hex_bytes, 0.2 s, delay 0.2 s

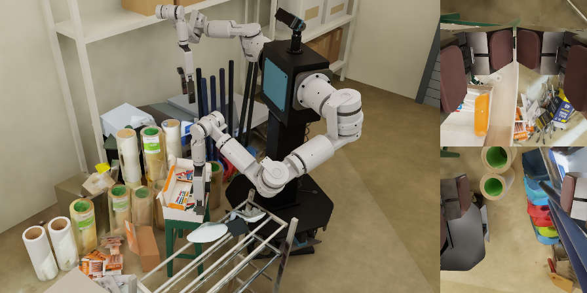R -168 1025 1972, 4 100 -1, -31 2 95, 101. L -81 1259 1332, 1 99 11, -7 11 -99, 13. Camera 1756, 0 56 83, 100 0 0

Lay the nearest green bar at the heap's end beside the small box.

8008008008008008000007F97FA7C7800800800E06
